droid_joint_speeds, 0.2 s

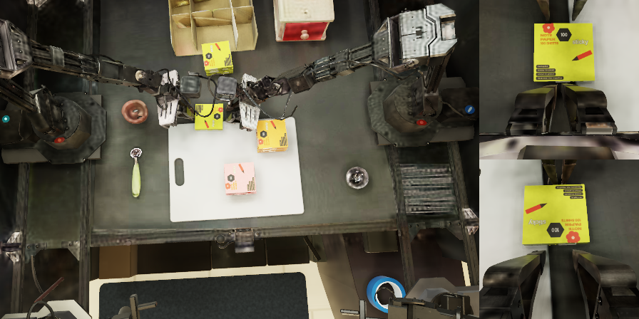R joints -5 21 26 46 8 -41, 18 26 18, -5 61 -79, 99 -8 -12, 31. L joints 13 0 54 -67 16 76, 27 132 18, -15 -52 -84, -99 6 14, 4. Camera -312 13 1002, 20 -1 -98, -5 -100 0

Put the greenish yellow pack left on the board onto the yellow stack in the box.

[0.00, 0.00, 0.00, 0.01, 0.00, -0.02, 0.45, 0.00, 0.01, -0.01, 0.02, 0.00, 0.01, 0.94]
